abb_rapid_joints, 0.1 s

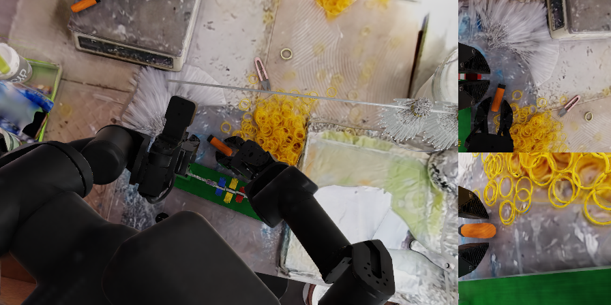R joints -44 -5 97 -63 155 -23 -21, 289 162 20, -5 57 -82, -100 -9 0, 31. L joints 33 39 -14 -143 81 30 79, 226 218 206, 40 15 -90, 35 -94 0, 8. Camera 144 18 1229, 12 11 -99, 67 -74 0
T_ROB_R: MoveAbsJ [-43.9,-4.8,96.9,-62.6,154.6,-23.2,-20.9], vmax, fine, tool0;
T_ROB_R: g_MoveTo 31.0;
T_ROB_L: MoveAbsJ [33.4,38.7,-14.0,-143.3,81.4,29.6,79.1], vmax, fine, tool0;
T_ROB_L: g_MoveTo 8.2;

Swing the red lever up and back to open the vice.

T_ROB_R: MoveAbsJ [-44.0,-4.6,96.8,-62.4,154.7,-23.0,-20.9], vmax, fine, tool0;
T_ROB_R: g_MoveTo 32.0;
T_ROB_L: g_MoveTo 6.8;
